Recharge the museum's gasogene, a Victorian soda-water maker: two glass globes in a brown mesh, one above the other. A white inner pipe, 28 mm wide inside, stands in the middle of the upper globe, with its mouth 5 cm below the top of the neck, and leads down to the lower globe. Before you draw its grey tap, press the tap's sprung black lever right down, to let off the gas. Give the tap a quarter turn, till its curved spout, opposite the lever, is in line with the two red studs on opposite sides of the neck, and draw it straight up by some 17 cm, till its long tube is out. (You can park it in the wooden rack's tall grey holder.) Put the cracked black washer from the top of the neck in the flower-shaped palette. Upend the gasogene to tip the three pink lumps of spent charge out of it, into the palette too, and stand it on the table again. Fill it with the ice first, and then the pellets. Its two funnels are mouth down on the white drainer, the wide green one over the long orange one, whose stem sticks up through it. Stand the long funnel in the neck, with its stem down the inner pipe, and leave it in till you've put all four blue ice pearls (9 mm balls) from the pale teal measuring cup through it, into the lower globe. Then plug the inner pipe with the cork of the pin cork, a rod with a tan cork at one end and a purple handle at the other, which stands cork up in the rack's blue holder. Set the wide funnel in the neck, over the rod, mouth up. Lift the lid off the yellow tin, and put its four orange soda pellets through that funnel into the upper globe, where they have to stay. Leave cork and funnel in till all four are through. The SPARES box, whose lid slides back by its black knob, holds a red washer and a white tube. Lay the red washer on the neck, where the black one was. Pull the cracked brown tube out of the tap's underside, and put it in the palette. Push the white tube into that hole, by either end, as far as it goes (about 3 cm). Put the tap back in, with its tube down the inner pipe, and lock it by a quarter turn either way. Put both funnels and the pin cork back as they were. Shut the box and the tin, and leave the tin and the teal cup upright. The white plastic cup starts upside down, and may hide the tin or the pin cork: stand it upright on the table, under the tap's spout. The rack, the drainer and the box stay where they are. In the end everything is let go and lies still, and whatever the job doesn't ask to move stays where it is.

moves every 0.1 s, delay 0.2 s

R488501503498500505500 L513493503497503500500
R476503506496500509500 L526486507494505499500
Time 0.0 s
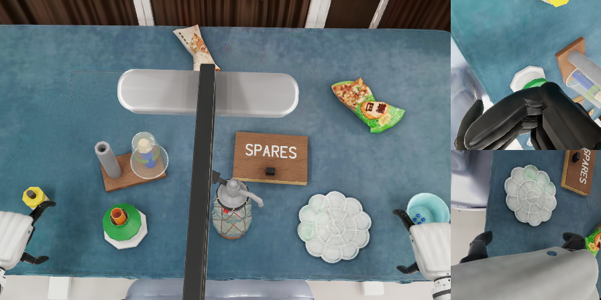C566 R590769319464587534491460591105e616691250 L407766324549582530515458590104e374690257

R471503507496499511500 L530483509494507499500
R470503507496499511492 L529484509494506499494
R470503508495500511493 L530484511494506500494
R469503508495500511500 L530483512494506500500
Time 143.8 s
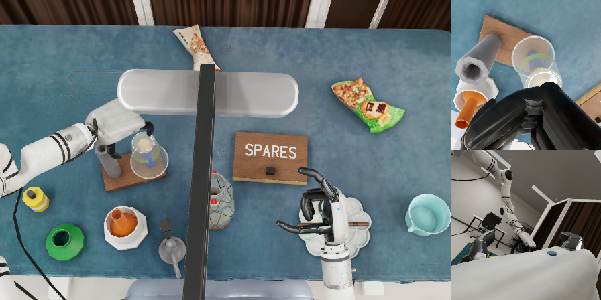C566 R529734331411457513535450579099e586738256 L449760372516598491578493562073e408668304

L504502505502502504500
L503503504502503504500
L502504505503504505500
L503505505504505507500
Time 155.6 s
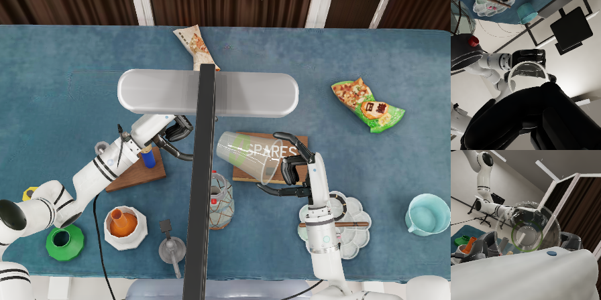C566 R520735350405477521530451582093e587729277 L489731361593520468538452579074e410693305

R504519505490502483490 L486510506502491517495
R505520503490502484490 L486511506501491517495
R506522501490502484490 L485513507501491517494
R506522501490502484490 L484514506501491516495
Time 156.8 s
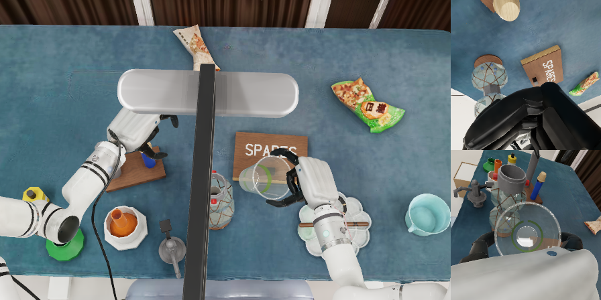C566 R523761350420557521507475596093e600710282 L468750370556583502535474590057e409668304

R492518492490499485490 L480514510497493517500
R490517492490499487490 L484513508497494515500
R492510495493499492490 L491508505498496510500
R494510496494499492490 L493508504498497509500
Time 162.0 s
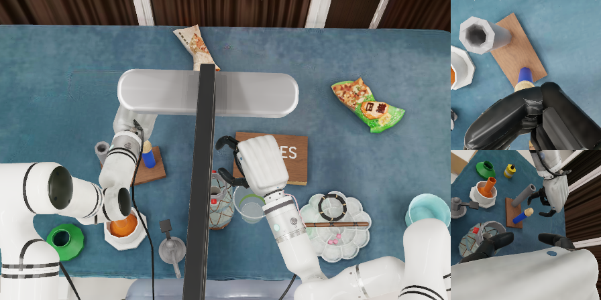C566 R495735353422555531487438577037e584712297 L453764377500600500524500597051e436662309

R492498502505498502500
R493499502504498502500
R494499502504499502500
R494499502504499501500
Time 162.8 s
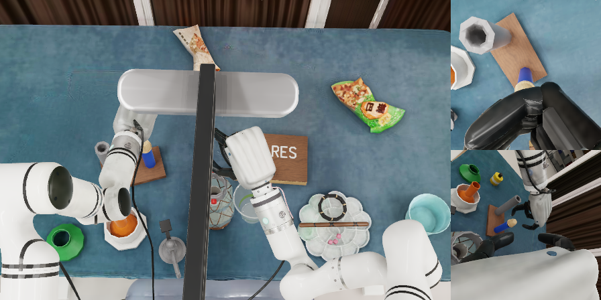C566 R489732356417544535488425566037e577716297 L453764377500600500524500597051e436662309

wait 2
L500507500
L500513500
L500516498
L501512498
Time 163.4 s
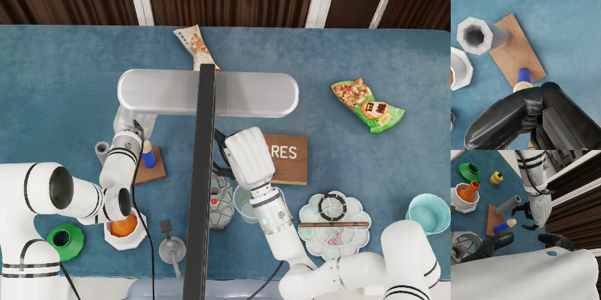C566 R489732356417543535488425565037e577716297 L453765378500600501524499597050e436663310

L501509499
L501508500
L500508499
L501508499
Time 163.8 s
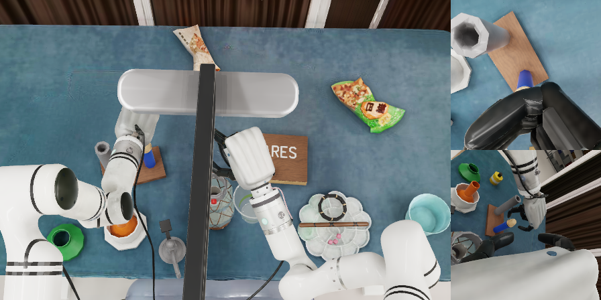C566 R489732356417543535488425565037e577716297 L453769377500600501524500597050e437667311

L501509499
L501507500
L501504499499500500463
L501502499499500500463
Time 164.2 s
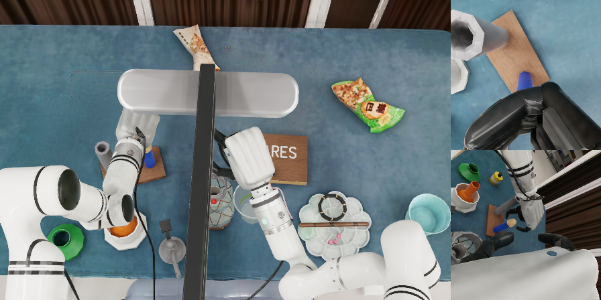C566 R488732356417543535488425565037e577716297 L453772377500600501524499597050e437669311

L501501499500500500488
L501501499500500500491
L501501499500500500491
L501501500499500499491
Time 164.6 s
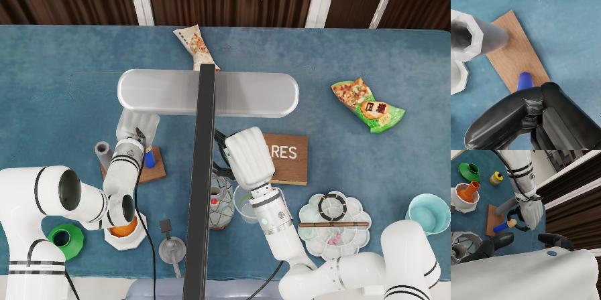C566 R488732356417543535488425565036e577716297 L453772377499600500524500597025e437670311

hold
hold
hold
hold
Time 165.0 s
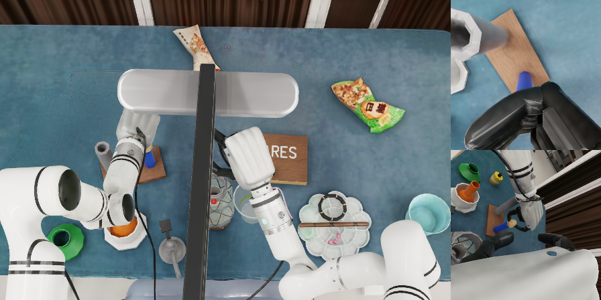C566 R488732356417543535488425565036e577716297 L453772378500600500524500597025e437669311

L500484499
L500467499
L500456502
L500455503
L500455503
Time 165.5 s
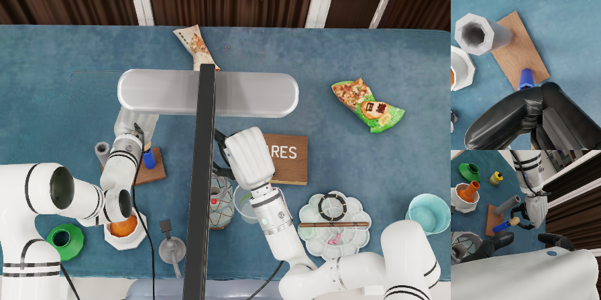C566 R488732356417543535488425565036e577716297 L453765376500600499524501597025e436662309

L499455503
L499465502506501498490
L500474501510503496490
L502482493513505495490
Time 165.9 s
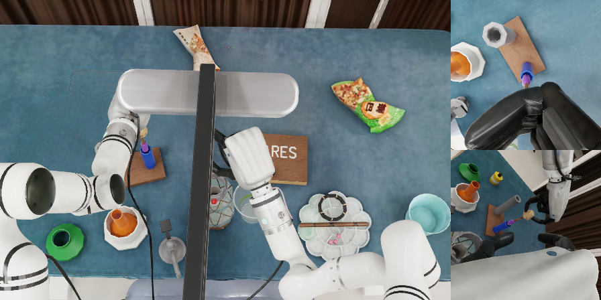C566 R488732356417543535488425565036e577716297 L453749377501600500525500597025e434650304

L504482490516506494490
L507485484516506493490
L508487481516506493490
L510488478516506493490
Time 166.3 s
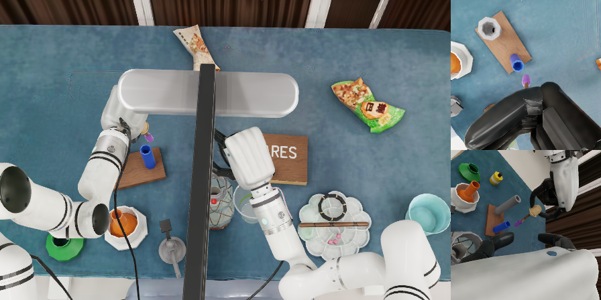C566 R488732356417543535488425565036e577716297 L455741373510598518531479593025e426652304

L510488477516506493490
L511489477515506493490
L511489477514506493490
L510489478514506493490
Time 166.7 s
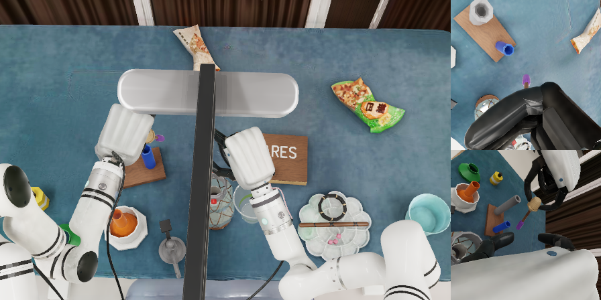C566 R488732356417543535488425565036e577716297 L459735364523590538536456582025e422665308

L510489479514506493490
L510489479514506493490e487542497
L510488479515506492490e484541493
L508487480515506491490
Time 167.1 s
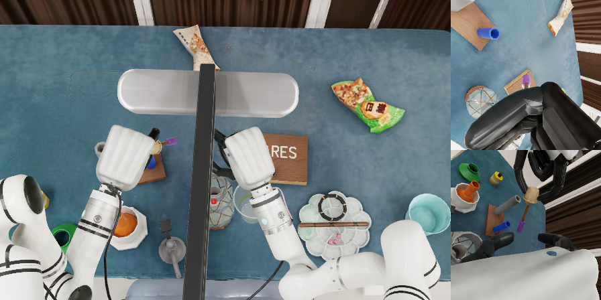C566 R488732356417543535488425565036e577716297 L464731355535577552538437568025e420681310

L509488480515506492490
L509488481515506492490
L508488482515506492490
L504493489509503495490e490519489
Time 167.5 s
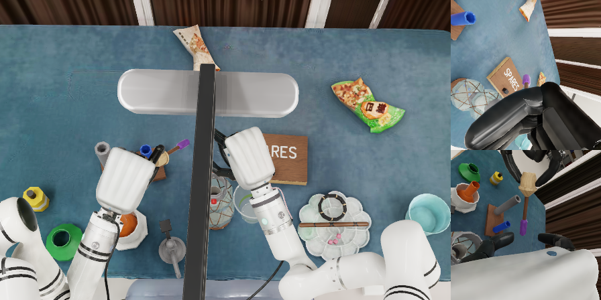C566 R488732356417543535488425565036e577716297 L468725347549560563535420549025e414696306

L500498497503501498490e494507494
hold
hold
hold
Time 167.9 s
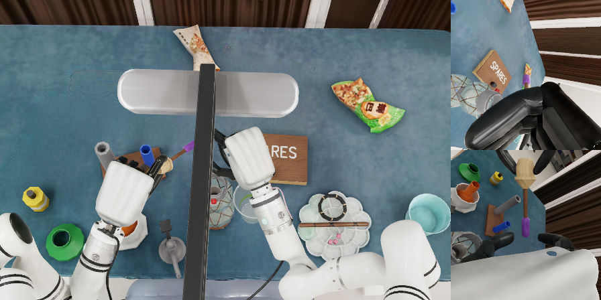C566 R488732356417543535488425565036e577717297 L470723343555550567532413539025e410703302

hold
R494504502500499501500
R489507505
R488507505500498501500
R492504504
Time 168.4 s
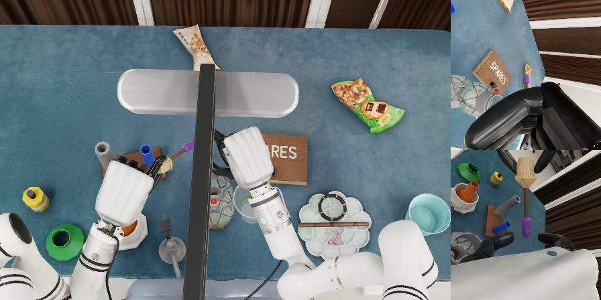C566 R487733357417543535489425565036e576717298 L470723343555550567532413539025e410702302

R494503503
R494502502
R494503502
R494503502
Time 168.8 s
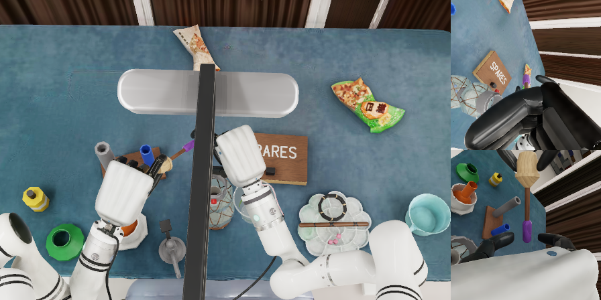C566 R484735358416542534488424564036e572719298 L470723343555550567532413538025e410702302

R494503502
R495502503
R497501502500500500467
R499500501500500500467
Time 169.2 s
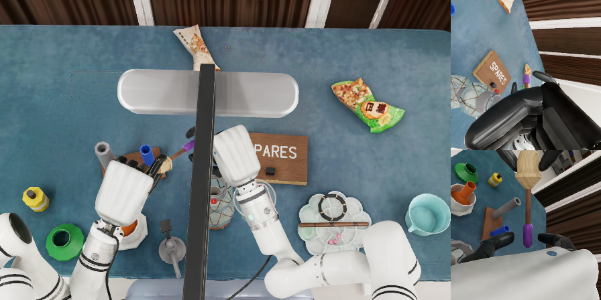C566 R481736359416542534488424564036e570720298 L470723343555550567532413538025e410702302

R500501500499500501493
R500501500499500501493
R500500500500500500493
hold
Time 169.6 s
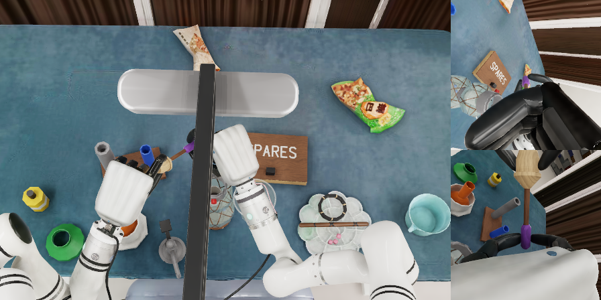C566 R481736359416542534488424564013e569720298 L470723343555550567532413538025e410702302

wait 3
L500500500500500500527
L500500500500500500527
L500500500500500500513
L500500500500500500505
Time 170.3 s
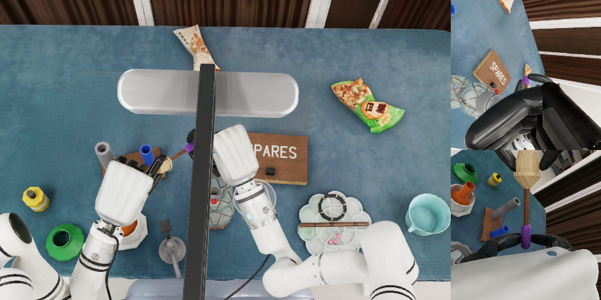C566 R481736359416542534488424564013e569720298 L469723343555550567532413538033e410702302

hold
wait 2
L492493489
L484485479
L486487483
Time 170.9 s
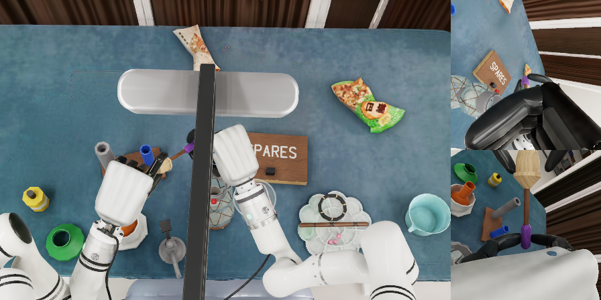C566 R481736359416542534488424564013e569720298 L469722343555550567532413538040e409702302

R502498499506500496493 L486498488492497499500
R503497497513500491493 L484506487485495498500e471495480
R503496496515499491493 L480515487483495498500e466498473
R502496496513499492493 L477523489485496498500
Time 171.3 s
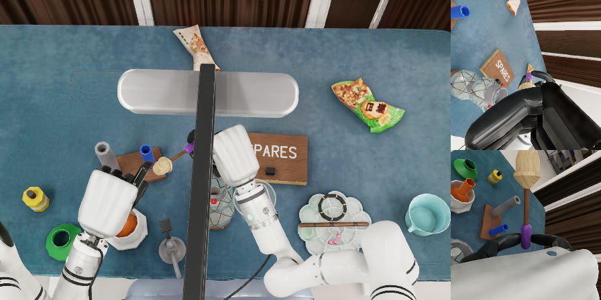C566 R482735359418543536485421560013e570720298 L463719336554554565530416545040e403700299

R502497497510499493493 L481522492488497499500
R501497497509499494493 L482524493489496500506e479500477
R502497498510500494493 L481527492489497499506e476500471
R501497497511499493493 L477529491489496499505
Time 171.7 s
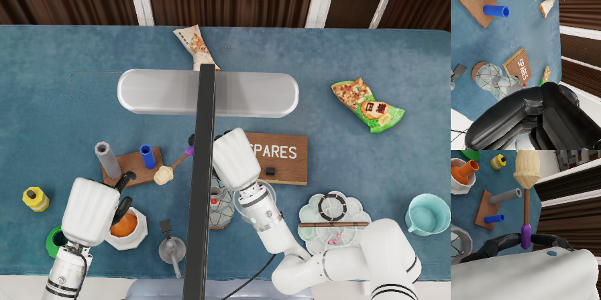C566 R483734357422546543475415546013e570719299 L455727332552565556525426562040e393700291

R501498498507499495493 L485519495493497500500
R501497498507499496493 L486520494493498500505e487497482
R502497497509500494493 L482525492491498499505e485495478
R502497497510500493493 L476530492489497500500
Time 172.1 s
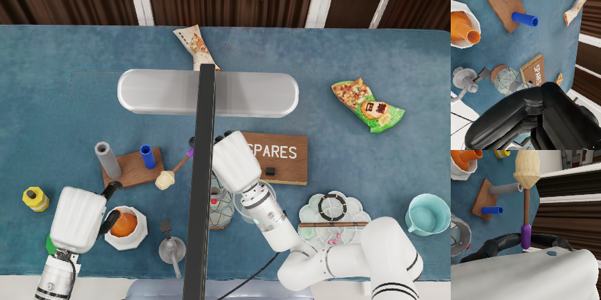C566 R484733357426547549468412535013e570717300 L448736330551571550521434572043e386700283

R501498498506499496493 L485519495493498501500
R501498498507499496493 L485519494494498501505
R501497497509499494493 L481524492491498499505
R502496497511499493493 L476530491489497500505e492493487
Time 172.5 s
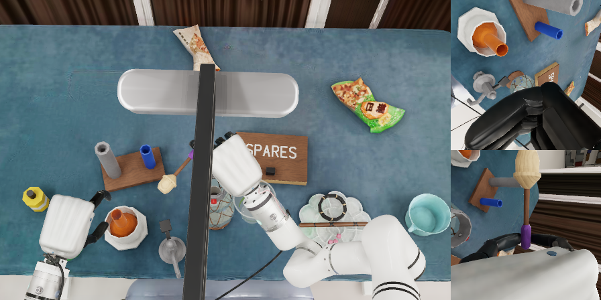C566 R484732356430546554461411525013e571716300 L441745328550575543518443580045e382698277

R501497498507499496493 L484519494493498501500e494496490
R501498498507500496493 L484519494493498501505
R502497497509500494493 L481524492491497499505
R502496496510499493493 L475529490490496500500
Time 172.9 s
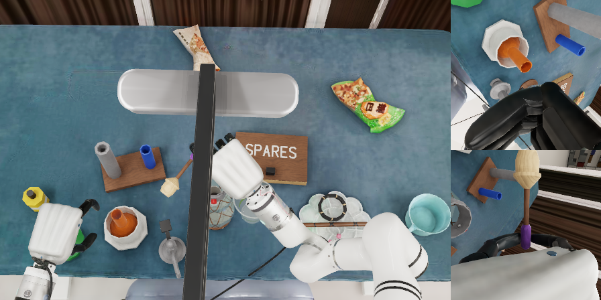C566 R485731355433545559454412514013e571715301 L433754325549579535515452587047e380696274

R501497498507499496493 L484519493493498500500
R501498498507499496493 L484519493492498500505
R502497497509499494493 L480524491490498499505
R502496496510499493493 L476528490489497500500
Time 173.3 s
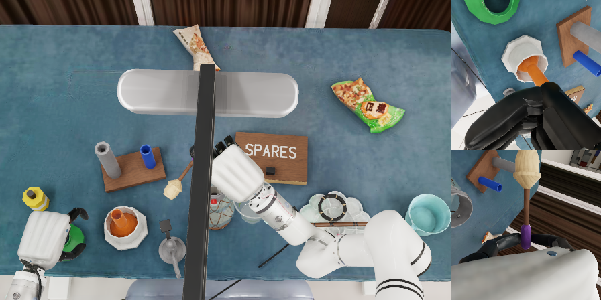C566 R486730354436543564447415504013e572713302 L426763322549582528510462592048e379694272

R502497498506500496493 L484518493493498501500
R502497497507499495493 L485519493491498500500
R502496496511499493493 L482525491487496499500
R502496496510499493493 L481524492488496500500
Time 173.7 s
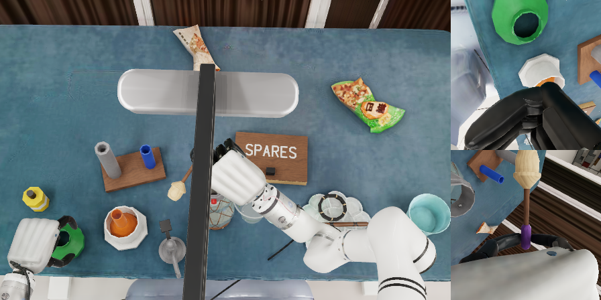C566 R487728353439541568440420494013e573710303 L418771320549585519507474596049e378692273

R503496496511499492493 L489522494486496499500
R503495495513499492493 L494522495485496499500
R502497496509499494493 L498515497489498499500
R502497496510499493493 L500507499495499500500
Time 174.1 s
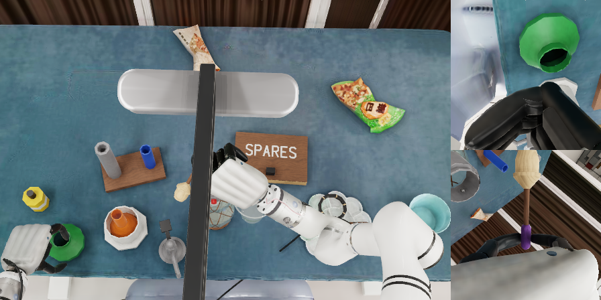C566 R489726351443535574432429481013e575706304 L412781317549587506500493600049e379688275

R504495496514499491493
R504495494516499489493
R504496495516499489493
R503497495515498489493
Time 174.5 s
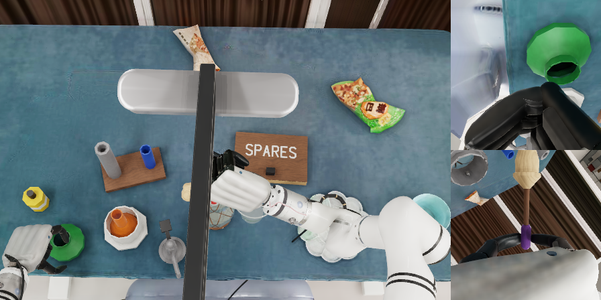C566 R490724350446528580424442469013e576702305 L411784317549587501498500600049e380686277

R503497495515499490493
R502499497509499494493
R501500497509499493493
R502499497514499491493
